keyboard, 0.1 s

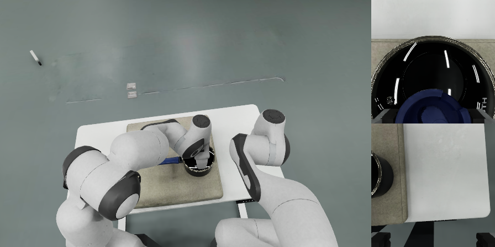R 265 876 407, 0 100 -1, 100 0 5, 78. L 38 998 477, -2 100 0, 10 1 -99, 60. Camera 1177, -2 84 54, 100 2 0

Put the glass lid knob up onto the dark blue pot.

L> x4
